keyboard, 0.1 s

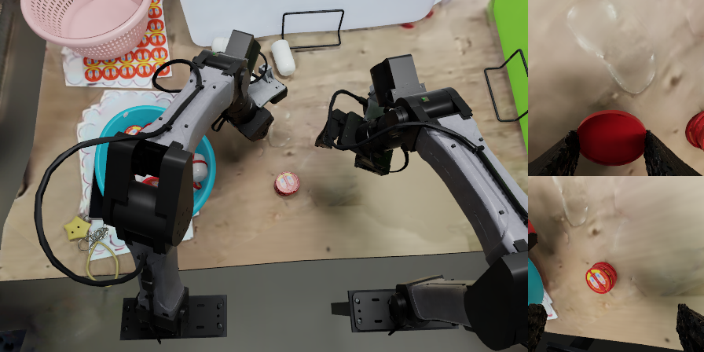R 142 676 284, -40 91 14, 86 42 -29, 93. L -24 745 370, 25 97 7, 69 -13 -71, 48. Camera 815, -1 94 33, 100 1 0

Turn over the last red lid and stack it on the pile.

R> a4 r5 w2 j4 L> a2 r7 s5 i2 e1 l3 x11
